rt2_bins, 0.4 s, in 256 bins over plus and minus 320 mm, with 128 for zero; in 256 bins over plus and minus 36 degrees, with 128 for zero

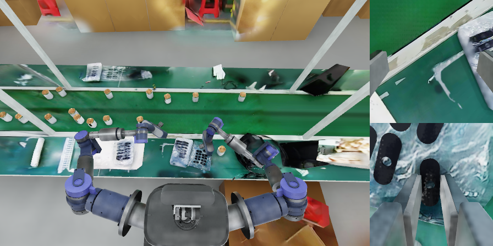R 431 -143 28, 0 -1 -100, 98 21 0, 15. L 496 172 186, 35 -23 -91, -57 -82 0, 72. Camera -102 9 1404, 48 1 -88, 2 -100 1

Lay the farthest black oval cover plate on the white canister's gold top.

0 126 119 150 128 128 128 221 128 128 128 128 128 128 52
